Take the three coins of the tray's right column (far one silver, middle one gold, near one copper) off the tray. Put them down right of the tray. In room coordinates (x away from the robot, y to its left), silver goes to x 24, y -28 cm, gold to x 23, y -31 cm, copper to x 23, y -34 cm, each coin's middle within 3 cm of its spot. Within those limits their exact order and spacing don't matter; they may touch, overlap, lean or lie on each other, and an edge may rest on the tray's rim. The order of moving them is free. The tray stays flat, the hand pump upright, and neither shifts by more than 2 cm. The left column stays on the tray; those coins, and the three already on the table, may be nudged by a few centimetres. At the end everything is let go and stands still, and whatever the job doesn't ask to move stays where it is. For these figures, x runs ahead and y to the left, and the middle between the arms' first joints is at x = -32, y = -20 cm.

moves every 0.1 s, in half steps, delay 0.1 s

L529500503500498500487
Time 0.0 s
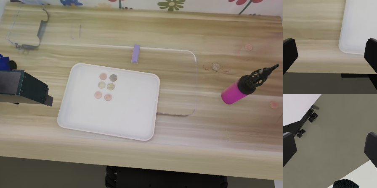C575 R653545248499600502577499564080e683549227 L427616278500600500600500494080e420601216

L557504507497496500487
L583512508498478499483
L597520507500462500487
L592542500498456499484
L577560493498454499487
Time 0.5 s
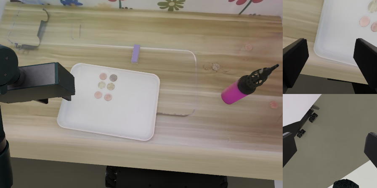C575 R653545248499600502577499564080e683548227 L444619280500600501598500517049e432602217

L582556499497452500488
L595542513497454500492e546496495
L588534517498470499500e521492510
L574532516497484500500
L548532509497494500500
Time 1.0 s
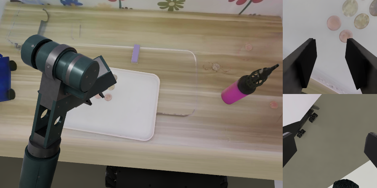C575 R653545248499600502577499564080e683548227 L465631283500600501584499554034e444603213

L524532502e476502506
L508520497e468504507
L497508497
L500504497
L501502496
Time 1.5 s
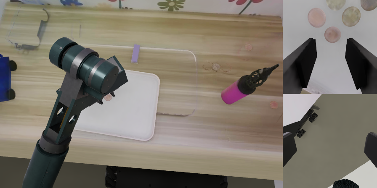C575 R653545248499600502577499564080e683548227 L470635285500600501583499555034e442603214

L501502496
L501502496
L501502496
L503502497
L501504496
L500504497
L500502497
L501502496
L501502496
L501502496
L503504497
L503504497
hold
L502516501499496502500
L503532505499490502500
L503540503499494502500e470504501
L501542498e456506502
L493528499
L497514497
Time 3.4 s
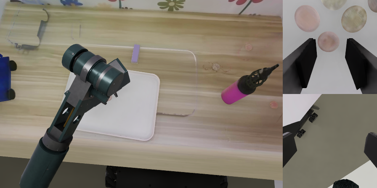C575 R653545248499600502577499564080e683548227 L471643286500600501581500558034e438603214

L500508497
L500506497e474498509
Le474496509
hold
hold
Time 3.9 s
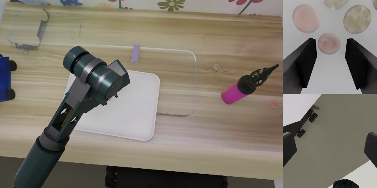C575 R653545248499600502577499564080e683548227 L471644286500600501581500558034e434603215

hold
hold
L500502497500500500486
L500500497500500500486
L500498497
L501494498e481494513
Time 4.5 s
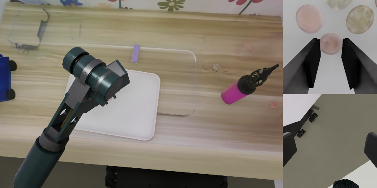C575 R653545248499600502577499564080e683548227 L470644286500600501581500559024e434603215

L500480500e482490518
L496468502499502502506
L504458501
L511454502
L509474502
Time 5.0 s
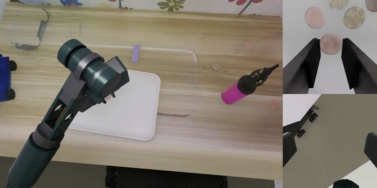C575 R653545248499600502577499564080e683548227 L471637285499600500581501558024e432601219

L504494501e491496508
Le489498504
hold
hold
hold
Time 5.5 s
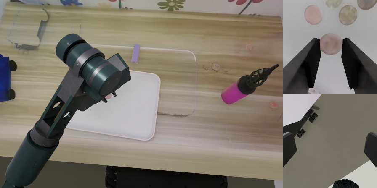C575 R653545248499600502577499564080e683548227 L472635285500600499581501558024e433599221

L525488505501500496500
L549474510502500491500
L578466517503502487500
L597464522506504484500e529476530
L613470525507506480500e525474529
L617476527508506475500
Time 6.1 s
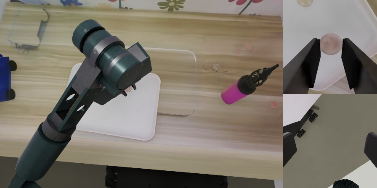C575 R653545248499600502577499564080e683548227 L490628290511599503582489557024e440596225

L623484526508504472500
L624492525508504475500e521480518
L624498525508506475500e513476525
L618502528507506477500
L608504524506504481500
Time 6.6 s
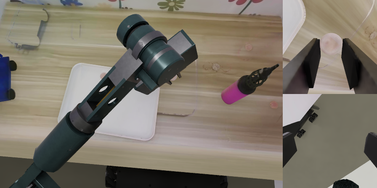C575 R653545248499600502577499564080e683548227 L523625297535593510578465551024e447591230

L601506521506504484500e521474521
L580510514503504487500e506472526
L555510513502502494500
L529506506
L510500501e496494507
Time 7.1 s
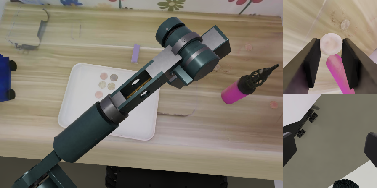C575 R653545248499600502577499564080e683548227 L545627302546588512575454547024e453585234

Le492496506
hold
hold
hold
L527504505501500496500
L553508512502502491500
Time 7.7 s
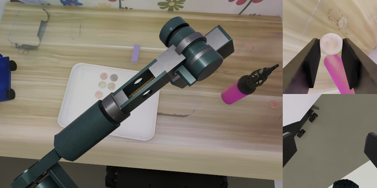C575 R653545248499600502577499564080e683548227 L546627302547587513575453547024e453584235

L570524510502504491500e524468518
L577536511502502491500e527462521
L555546510
L539548504
L520540501
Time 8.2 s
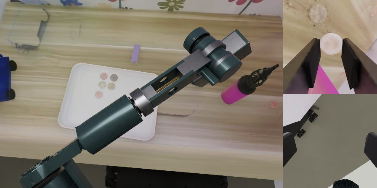C575 R653545248499600502577499564080e683548227 L563636305553584513572447546024e460577237

L504528501
L500516500
L500508500e490492512
L500502500500500500514e490492512
L497500503502500501509
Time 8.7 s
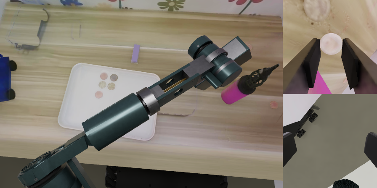C575 R653545248499600502577499564080e683548227 L565641305553584513572447545028e462574239

hold
hold
hold
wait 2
L500492500
L500484500
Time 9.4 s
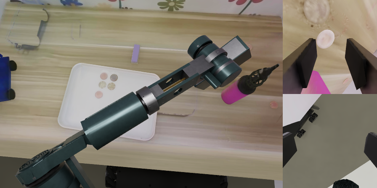C575 R653545248499600502577499564080e683548227 L565641305553584513572447545033e461574240

L494468500
L487456500
L479452500
L473454501
L483474501
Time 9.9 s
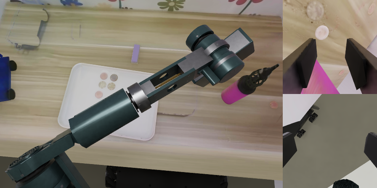C575 R653545248499600502577499564080e683548227 L561631305553584513572448545033e457574241

L496494502
hold
hold
L471494497
L446488493
L416490491498500509500
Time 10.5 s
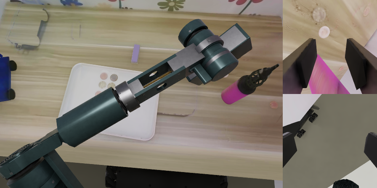C575 R653545248499600502577499564080e683548227 L556628304553584514572447545033e451576242

L398490487495500515500
L387492485496498520500
L378494482496498523500
L377498481495500525500
L377502481492498528500e458514490
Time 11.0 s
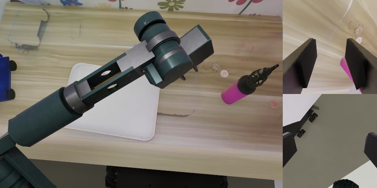C575 R653545248499600502577499564080e683548227 L528626300538592510580462547033e434579243

L377502481492498528500e466516487
L382502478493500526500
L377506484493498526500
L377510487493498526500
L382520493495498522500e456512483
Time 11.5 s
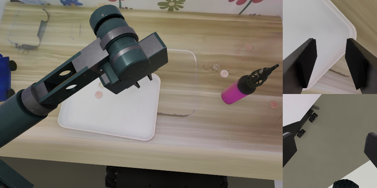C575 R653545248499600502577499564080e683548227 L495627294513599503585487550033e422580241

L387528500494500519500e459518478
L419546499495500512500
L448556500499498507500
L474550496
L491540498
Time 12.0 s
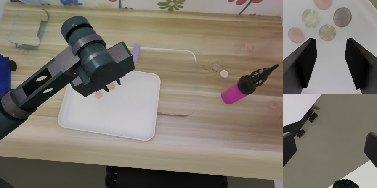C575 R653545248499600502577499564080e683548227 L473637294500600501586499552033e412583237

L500520500
L498506499
hold
hold
L502506501500498500500
L503510503500492500500
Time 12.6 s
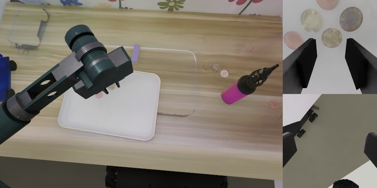C575 R653545248499600502577499564080e683548227 L473641294500600500586500552033e412584236

L502512501
L500512500
L498510499
L498508499
L500506500
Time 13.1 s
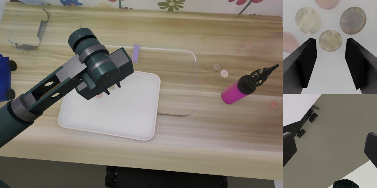C575 R653545248499600502577499564080e683548227 L473643294500600500584500555033e412585236

hold
L500502500500502500487
L500500500500502500487
L500500500500500500495
hold
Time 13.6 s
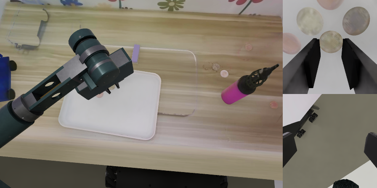C575 R653545248499600502577499564080e683548227 L473644294500600501584500554025e413585235

hold
L500496500500500500506
L500492500
L500480500
L500466500e506500502
L506458502e512496505
L514454502
L509472502
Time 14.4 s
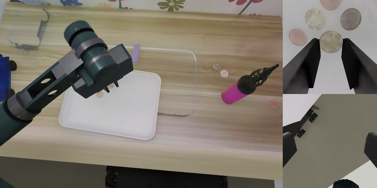C575 R653545248499600502577499564080e683548227 L473637294500600500584500554024e414585236

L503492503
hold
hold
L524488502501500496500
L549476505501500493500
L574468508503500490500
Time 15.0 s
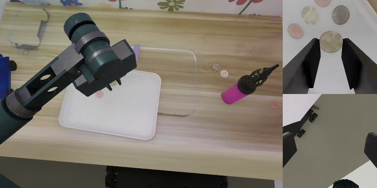C575 R653545248499600502577499564080e683548227 L477633294501600501584498554024e417583238

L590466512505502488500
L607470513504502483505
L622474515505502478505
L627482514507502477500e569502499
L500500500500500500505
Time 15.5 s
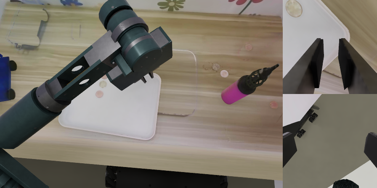C575 R653545248499600502577499564080e683548227 L504626298517598505583483553016e430581241

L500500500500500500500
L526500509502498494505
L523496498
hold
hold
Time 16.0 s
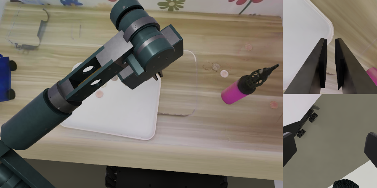C575 R653545248499600502577499564080e683548227 L508626298520598506583480553008e433582241

hold
L474506499499502504515
L450514500498502509515
L425526501497502516509
L408532500495502522505
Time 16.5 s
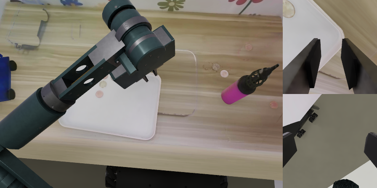C575 R653545248499600502577499564080e683548227 L501627299515599505584485552025e430582241

L416542499494502519506
L433550501496502517505
L462546499498502511500
L487538500498502506500
L497520497
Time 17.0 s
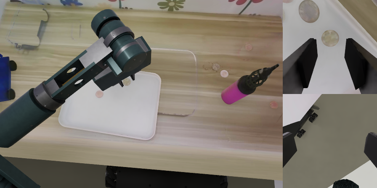C575 R653545248499600502577499564080e683548227 L485638299501600501586499551032e424582240

L498506499
hold
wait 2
L503506500
L504514501501498498500
L503518500
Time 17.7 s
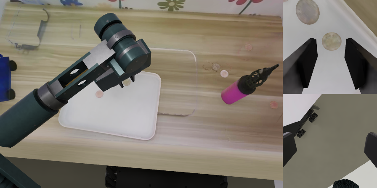C575 R653545248499600502577499564080e683548227 L485641299500600501586500551032e424583240

L501520498
L500514500
L500508500
L500506500
L500504500
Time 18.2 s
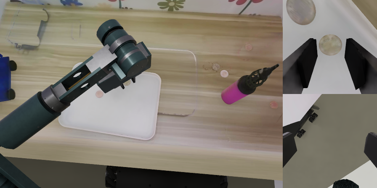C575 R653545248499600502577499564080e683548227 L485644299500600501586499552032e425584239

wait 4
L498502499500500500487
L498502499500500500487
L500498497
L500492497
L501478498
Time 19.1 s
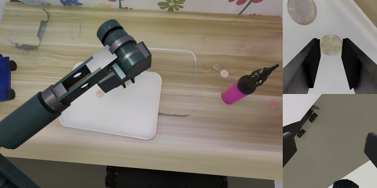C575 R653545248499600502577499564080e683548227 L485644299501600501586499552024e425584239

L500466500500500500506
L506458502
L511454502
L509472502
L503492503
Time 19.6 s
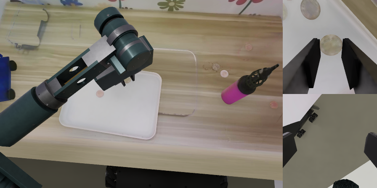C575 R653545248499600502577499564080e683548227 L486635299500600501586499551024e426582241

hold
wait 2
L524486502501500496500
L549474505501500493500
L574466506503502487500
L591464507506500484500
